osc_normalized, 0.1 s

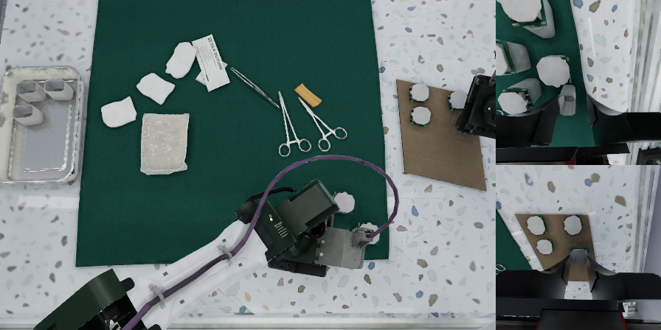R 437 -407 51, 46 -10 -88, -22 -98 0, 34. L 209 -66 26, -10 -43 -90, -98 18 2, 53. Camera 160 8 843, 24 2 -97, 0 -100 -2

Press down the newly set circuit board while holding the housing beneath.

[-0.086, 0.070, 0.061, -0.002, -0.012, -0.007, 0.47, -0.001, 0.011, 0.015, -0.131, 0.032, -0.005, -0.26]
